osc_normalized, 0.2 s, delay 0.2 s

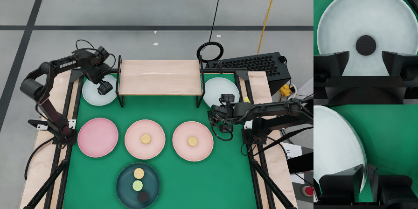R 128 -330 23, 52 -3 -85, -85 0 -52, 6. L 249 312 60, -2 0 -100, 72 70 -2, 58. Camera -281 8 1018, 41 0 -91, 0 -100 0

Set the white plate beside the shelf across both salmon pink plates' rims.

[-0.023, -0.015, 0.055, 0.008, -0.036, 0.004, 1.00, 0.000, 0.000, 0.000, 0.000, 0.000, 0.000, -0.48]
